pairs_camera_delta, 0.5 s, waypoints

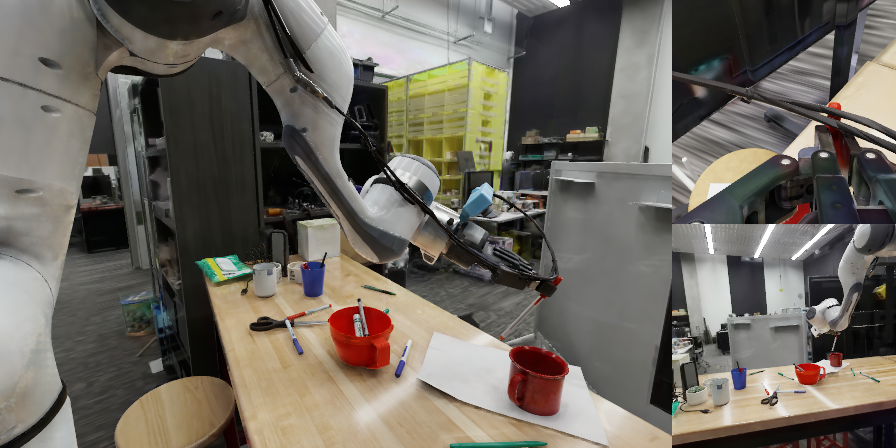R 343 102 533, 83 46 -30, -44 24 -87, 10. Camera 432, -1 -98 -20

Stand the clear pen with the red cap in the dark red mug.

position x=+35 y=+5 z=-5 rotation rx=-3.9 ry=+1.4 rz=-1.6 grip=-10
